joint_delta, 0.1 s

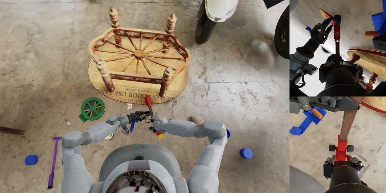R joints -8 58 -79 82 107 -37 38, 323 -141 16, 0 -1 -100, 50 -87 0, 44. L joints 23 -64 65 -54 93 20 -36, 438 -85 147, 32 -93 -21, 73 38 -57, 18. Camera 149 -5 1426, 31 -3 -95, -1 -100 2

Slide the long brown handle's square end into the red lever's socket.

R500500501500499501499489 L502507516481506469522484
